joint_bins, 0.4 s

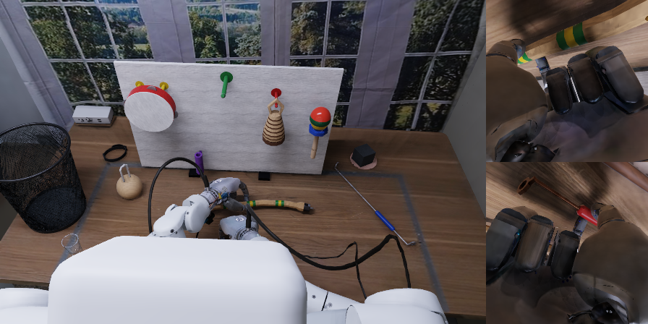R joints -43 -36 -62 -121 -52 -46 22, 440 25 21, 3 25 -97, -100 5 -2, 10, tips -39 -159 223, -39 -177 223, -17 -149 123, 4 -150 118, 19 -160 112. L joints 36 23 45 -88 36 17 -9, 592 -52 23, 6 -43 -90, 99 13 0, 14, tips -65 148 221, -65 173 222, -34 144 125, -13 145 122, 3 152 114. Camera -144 -37 954, 71 0 -71, 0 -100 0

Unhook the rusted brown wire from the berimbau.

127 129 129 131 130 130 126 63 128 128 128 128 128 128 128 128 128 128 128 128 128 128 128 128 128 128 128 128 128 128 0 128 128 128 128 128 128 128 128 128 128 128 128 128 128 128
